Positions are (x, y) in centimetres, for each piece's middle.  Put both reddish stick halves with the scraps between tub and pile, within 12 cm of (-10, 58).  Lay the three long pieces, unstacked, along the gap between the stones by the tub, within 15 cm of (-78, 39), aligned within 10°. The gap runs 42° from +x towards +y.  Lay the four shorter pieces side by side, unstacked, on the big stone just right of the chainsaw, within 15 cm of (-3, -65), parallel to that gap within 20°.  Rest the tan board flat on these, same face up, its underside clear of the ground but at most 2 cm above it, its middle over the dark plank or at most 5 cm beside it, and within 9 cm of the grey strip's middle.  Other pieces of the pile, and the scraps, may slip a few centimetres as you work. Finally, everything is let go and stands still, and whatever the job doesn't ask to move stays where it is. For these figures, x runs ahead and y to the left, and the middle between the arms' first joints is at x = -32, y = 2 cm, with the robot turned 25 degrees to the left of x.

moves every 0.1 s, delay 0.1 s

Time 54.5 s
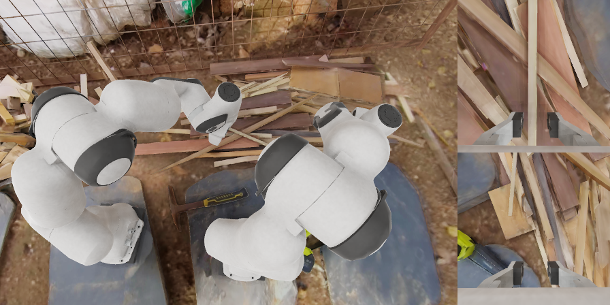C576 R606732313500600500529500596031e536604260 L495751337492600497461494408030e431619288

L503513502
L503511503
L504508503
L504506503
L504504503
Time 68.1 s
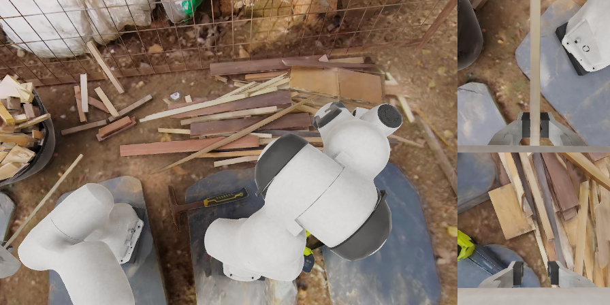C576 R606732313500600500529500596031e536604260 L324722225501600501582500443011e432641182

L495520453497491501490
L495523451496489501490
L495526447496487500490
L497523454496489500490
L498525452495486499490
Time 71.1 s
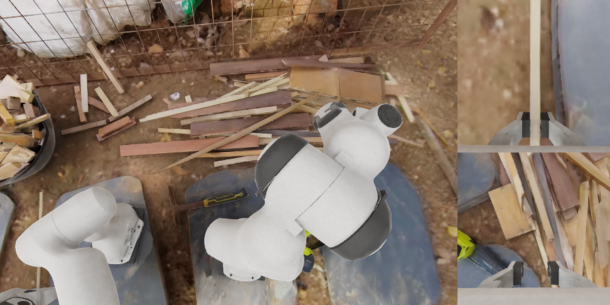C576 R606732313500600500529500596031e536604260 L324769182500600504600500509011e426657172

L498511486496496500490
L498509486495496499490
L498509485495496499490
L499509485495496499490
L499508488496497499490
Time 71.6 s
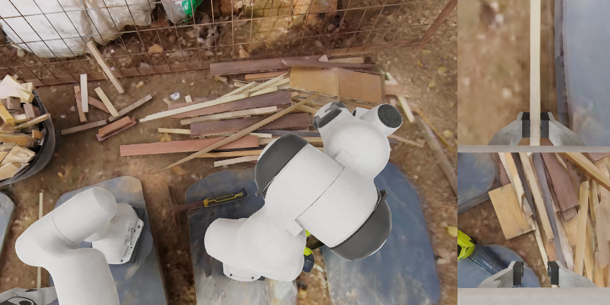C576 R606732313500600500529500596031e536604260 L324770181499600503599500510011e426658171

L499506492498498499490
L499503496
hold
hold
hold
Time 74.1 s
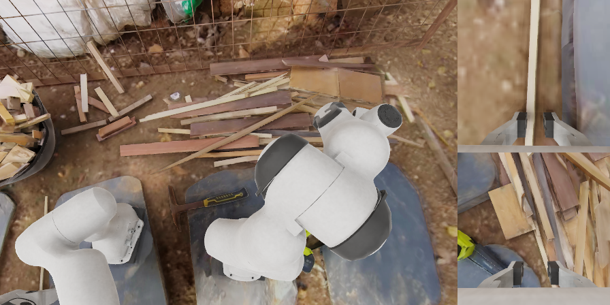C576 R606732313500600500529500596031e536604260 L324772179500600501599500513020e426660171

L500466500
L499447511500503499500
L500434523500505498500
L499436540500510498500
L498442554500513497500
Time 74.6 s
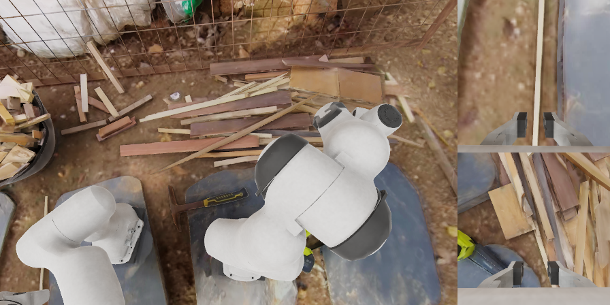C576 R606732313500600500529500596031e536604260 L321757182497600501599503512020e428655174

L498450563501515497500
L497454565501515496500
L499456565502514497500e490469511
L500456564502513498500
L504457564502512498500
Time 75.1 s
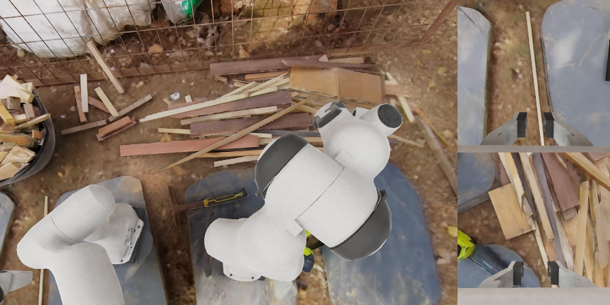C576 R606732313500600500529500596031e536604260 L319737206498600501600502495020e428643178

L507457564501511498500
L510458564502510498500
L510457566502509499500
L511457567503508499500
L510455570504508500500
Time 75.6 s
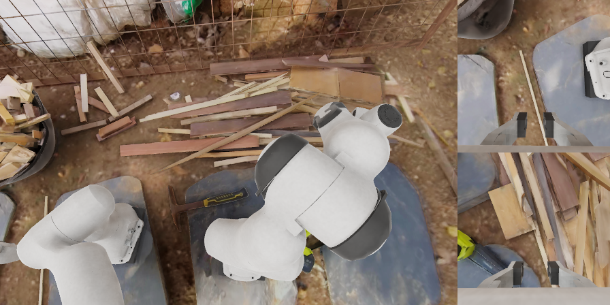C576 R606732313500600500529500596031e536604260 L322722230501600499598499480020e425637181

L510459564505507500500
L509463558505507500500
L510466552506506500500
L508473540507504500500
L510473540507504500500
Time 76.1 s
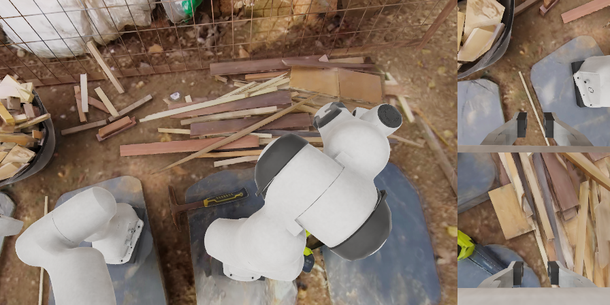C576 R606732313500600500529500596031e536604260 L327711250501600497596498471020e420635180

L514473541507504500500e481520482
L517471546507505499500e476519482
L515474540507505500500
L518474542507505499500
L522475542507505499500
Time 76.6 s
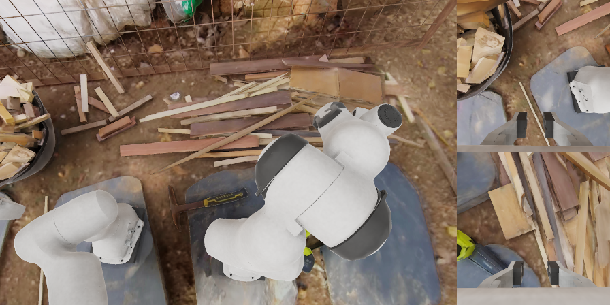C576 R606732313500600500529500596031e536604260 L331704262500600498594499466020e414637177

L525474544507506499500
L522477537506505499500
L525478537506505499500
L528478538506505498500e469513489
L532477541506506498500e465512489
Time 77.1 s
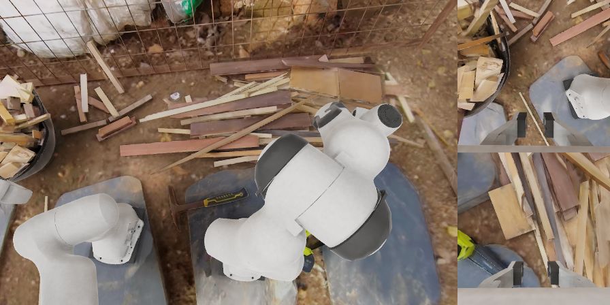C576 R606732313500600500529500596031e536604260 L339699273500600498592499460020e406636175

L528479536507505498500
L531479536507505498500
L535480535507505497500
L539480537506506497500
L533482531506505497500
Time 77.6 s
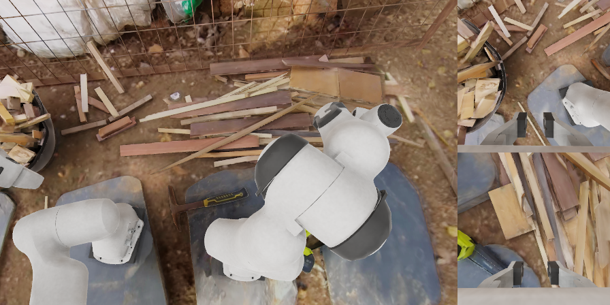C576 R606732313500600500529500596031e536604260 L349696284500600499589499455020e397636175

L535483532506506497500
L538485532506506497500e465503501
L542485535506506497500e463499505
L537486531506505497500
L539488532506505496500
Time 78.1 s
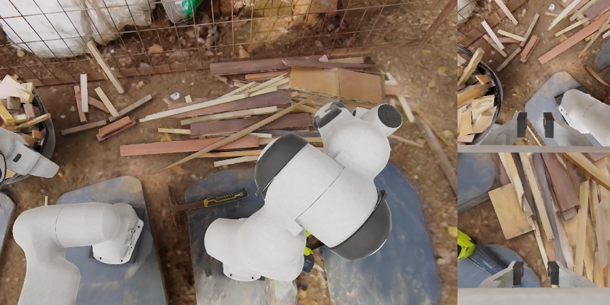C576 R606732313500600500529500596031e536604260 L361693293500600500586500450020e388634176

L541490532506505496500
L545491534505505496500
L538492530504504497500
L540494530503505497500
L542496531503505496500e471476527
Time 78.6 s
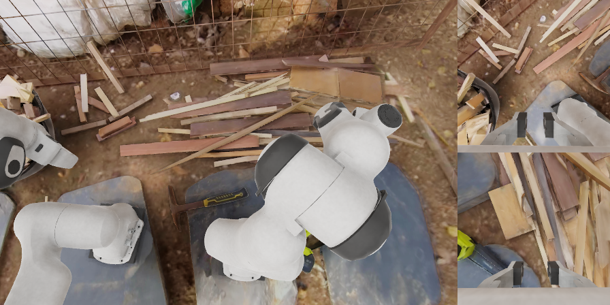C576 R606732313500600500529500596031e536604260 L374692300500600502583501445020e378632179

L547497532503505496500e470473532
L541496528503504496500
L543498527502505496500
L545499527502505496500
L549500528503505495500
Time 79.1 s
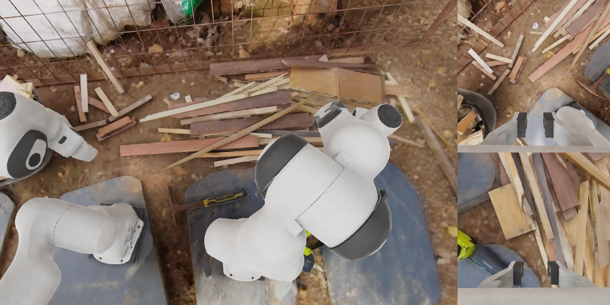C576 R606732313500600500529500596031e536604260 L387694307500600503580502440020e370626187

L543499525502504496500
L544502524502504496500
L547503523502504496500
L551504525502504496500
L544502522502503496500
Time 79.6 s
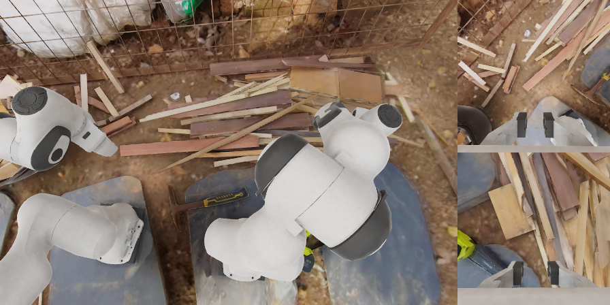C576 R606732313500600500529500596031e536604260 L400698312501600504577502436020e367618198

L546504521502503496500
L548505521502503496500
L552506522502503496500
L546503521501503496500
L547504521501503496500
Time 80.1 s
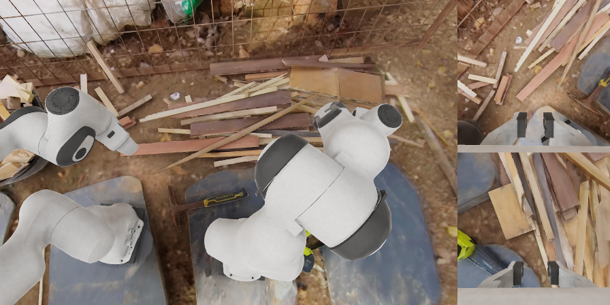C576 R606732313500600500529500596031e536604260 L414703314502600504574502432020e367610210

L549505523501503496500
L554507524502503496500
L548505522502502497500
L550506522501503497500
L552506522501503497500
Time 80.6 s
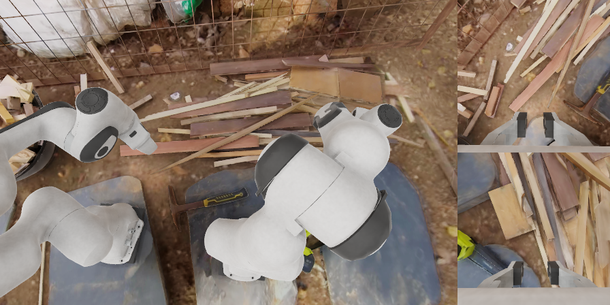C576 R606732313500600500529500596031e536604260 L427709317503600504570501429020e372602224

L557507523502503496500
L550505522502502496500
L552506522502502496500
L554507522502503496500
L559508523502503496500
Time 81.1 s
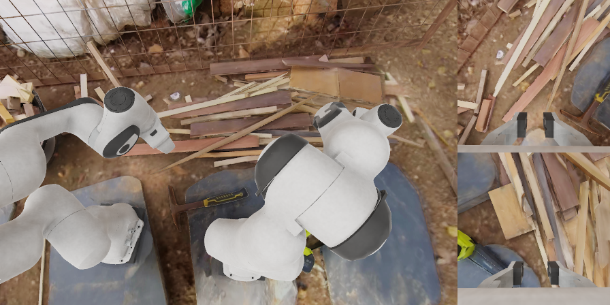C576 R606732313500600500529500596031e536604260 L440714320503600504567501426020e382598238

L552505521502502497500
L554506521502502497500
L557507522502502496500
L561508522502503496500
L554506520502503496500
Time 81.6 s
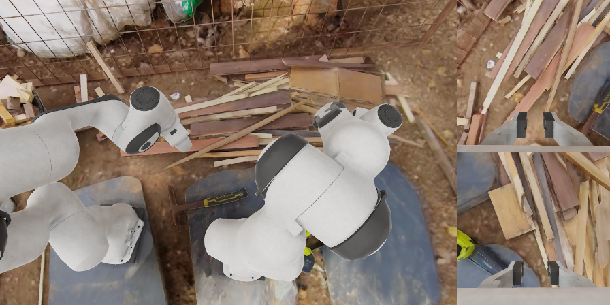C576 R606732313500600500529500596031e536604260 L454719322503600503564501423020e393597249

L556507520502503496500
L558507521503503496500
L562507522503504495500
L555504520503504495500
L557505520502504495500
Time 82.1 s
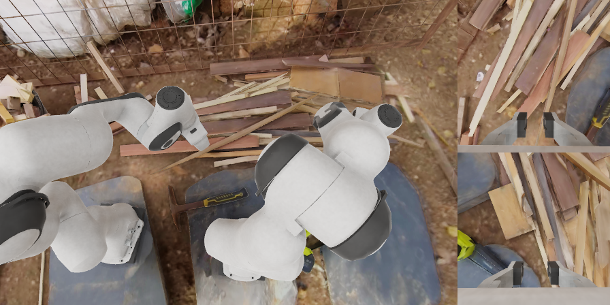C576 R606732313500600500529500596031e536604260 L468724325503600503561501421020e406598258

L559506520502505495500
L563506521503505495500
L557504520503505495500
L559505519503505495500
L560505519502505495500
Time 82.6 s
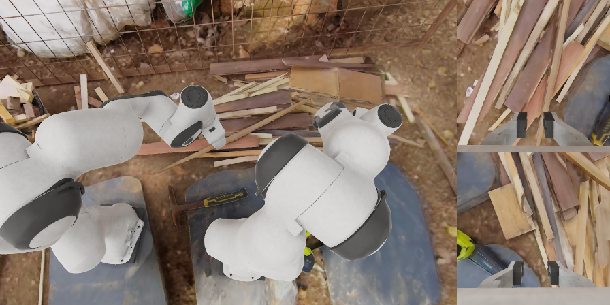C576 R606732313500600500529500596031e536604260 L482729328503600503557501418020e418602264

L565505520502506494500
L558503518502505494500
L559503518502506495500
L560504518502506495500
L564504518502506495500
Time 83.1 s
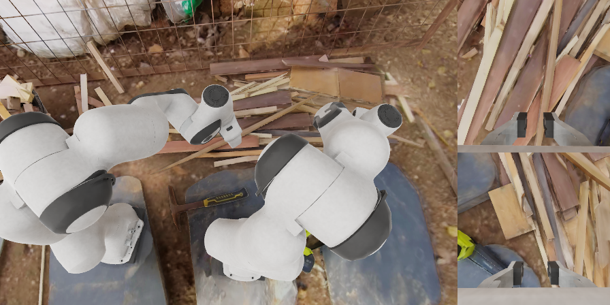C576 R606732313500600500529500596031e536604260 L497733331504600504553501416020e428608270

L557501516502506495500
L559503515501506495500
L558503515501506495500
L557503514501506496500
L554501514501505496500
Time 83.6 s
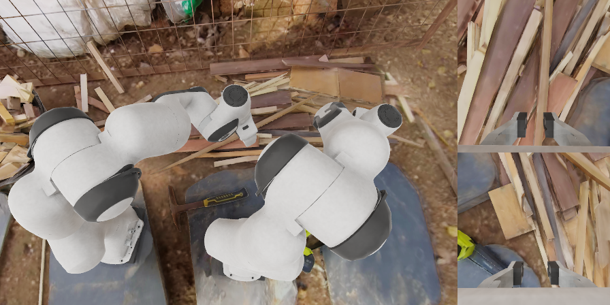C576 R606732313500600500529500596031e536604260 L511738334505600504549501413020e437614274

L546499512501505496500
L539500511501504496500
L533500509501503495500
L529500508501503495500
L527499507501503495500
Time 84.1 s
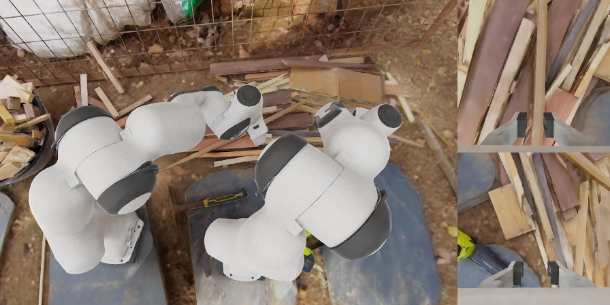C576 R606732313500600500529500596031e536604260 L519742336505600504547501412020e443620277

L527498507501503495500
L527497508501503495500
L527497508501503495500
L527496508502503495500
L525494507502503494500
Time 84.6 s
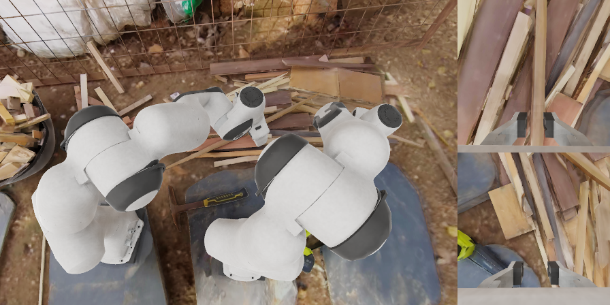C576 R606732313500600500529500596031e536604260 L521746336505600503546501411020e445623278

L524492507502503494500
L523489506502503494500
L522488506502503494500
L522488506502502494500
L522488506502502494500
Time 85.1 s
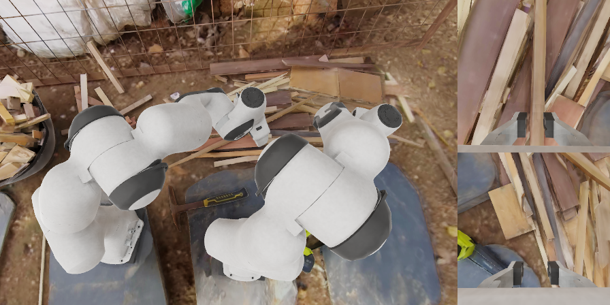C576 R606732313500600500529500596031e536604260 L522747336505600503546501411020e446624279

L519490505502502495500
L513494504501502497500
L506498502
L501501502
L498502501
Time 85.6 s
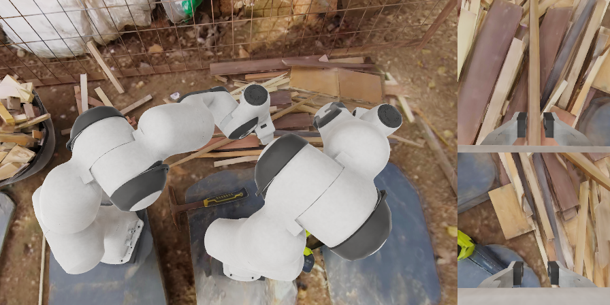C576 R606732313500600500529500596031e536604260 L528744337510599504544500410020e447625279

L498501501
L498500501
L498499501
L499498500
hold
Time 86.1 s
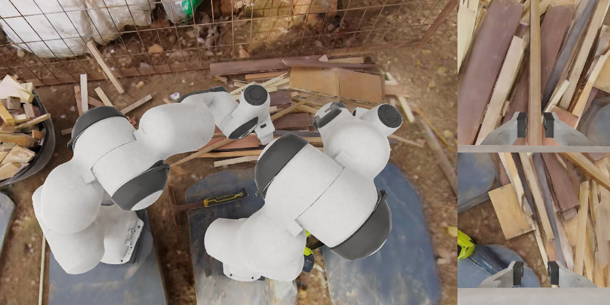C576 R606732313500600500529500596031e536604260 L527744338510599504544500410020e447625279

hold
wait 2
L500508499500500500518
L501516500500500500518
L501520500500501500509
L502524501
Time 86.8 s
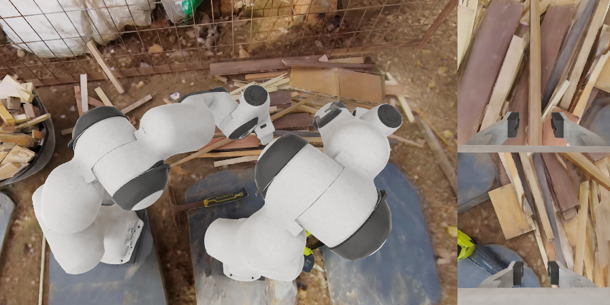C576 R606732313500600500529500596031e536604260 L527745338510599505544500410040e448626279

L503523501
L504520501
L505517501
L505511501
L505510501
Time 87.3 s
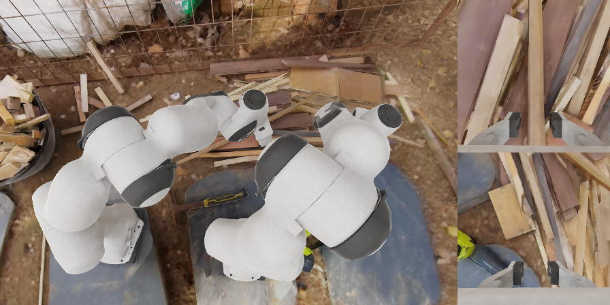C576 R606732313500600500529500596031e536604260 L527752338509599505543500410036e450629280

L505510500
L504512500
L504513500
L504511500
L504508500
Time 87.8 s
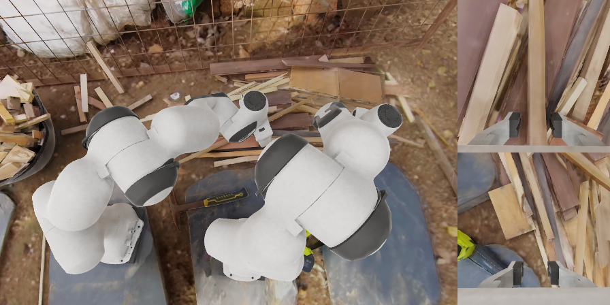C576 R606732313500600500529500596031e536604260 L527755338509599505543501410036e451631281

L504505500
L504504499
L504503499
L503503499
L501502500
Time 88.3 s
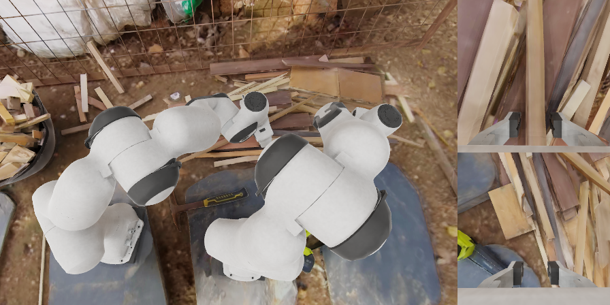C576 R606732313500600500529500596031e536604260 L528756338509599505543500410036e452632282

L500502500
hold
hold
hold
hold
